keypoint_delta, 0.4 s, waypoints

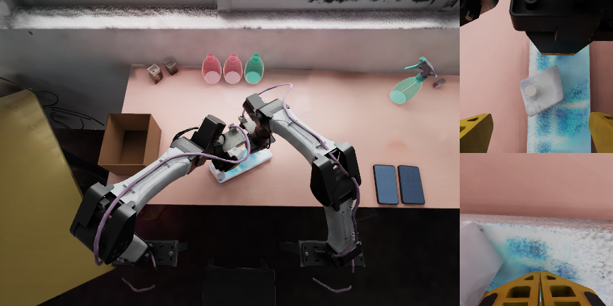R 90 804 307, -18 98 -12, 86 22 46, 0. L 3 745 279, 49 82 29, 51 0 -86, 73. Camera 852, 1 94 34, 100 -1 0

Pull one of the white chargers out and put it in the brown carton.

R499500499502500501502500501 L503499502501498507504498498
